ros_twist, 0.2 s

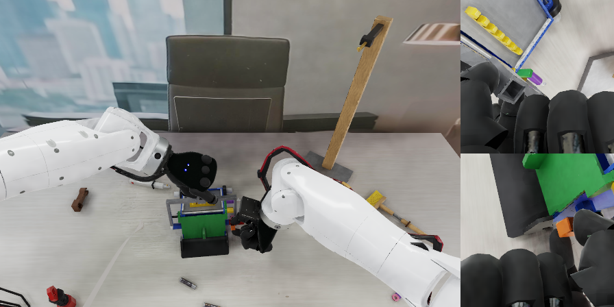R 454 -37 38, 57 69 -44, 57 5 82, 11, tips -11 -137 188, -4 -152 186, -19 -117 104, -8 -115 99, 5 -116 88. L 481 46 133, -1 0 -100, 10 -99 0, 16, tips -13 143 197, -10 162 190, -13 122 113, 1 121 103, 13 122 90. Camera 90 -16 695, 69 -1 -73, -2 -100 0

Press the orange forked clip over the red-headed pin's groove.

right_twist: {linear: {x: 0.005, y: 0.000, z: -0.003}, angular: {x: 0.00, y: 0.00, z: 0.00}}
right_gripper: {position: 0.000}
right_thumb: {thumb_x: 0.000, thumb_y: 0.000, thumb_z: 0.000}
right_index: {index_x: 0.000, index_y: 0.000, index_z: 0.000}
right_middle: {middle_x: 0.000, middle_y: 0.000, middle_z: 0.000}
right_ring: {ring_x: 0.000, ring_y: 0.000, ring_z: 0.000}
right_little: {little_x: 0.000, little_y: 0.000, little_z: 0.000}
left_twist: {linear: {x: 0.000, y: 0.000, z: 0.000}, angular: {x: 0.00, y: 0.00, z: 0.00}}
left_gripper: {position: 0.000}
left_thumb: {thumb_x: 0.000, thumb_y: 0.000, thumb_z: 0.000}
left_index: {index_x: 0.000, index_y: 0.000, index_z: 0.000}
left_middle: {middle_x: 0.000, middle_y: 0.000, middle_z: 0.000}
left_ring: {ring_x: 0.000, ring_y: 0.000, ring_z: 0.000}
left_little: {little_x: 0.000, little_y: 0.000, little_z: 0.000}
